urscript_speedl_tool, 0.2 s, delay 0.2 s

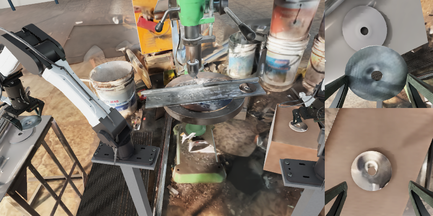R 615 788 805, -2 95 33, 100 1 3, 98. L -608 527 671, -20 98 7, 43 2 90, 89. Camera 1065, -7 61 79, 99 11 0

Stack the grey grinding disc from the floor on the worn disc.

speedl(in_tool([0.000, 0.000, 0.000, 0.00, 0.00, 0.00]), a=5) # right
rq_move(0) # right
speedl(in_tool([0.021, -0.016, 0.016, -0.02, 0.03, -0.06]), a=5) # left
rq_move(57) # left
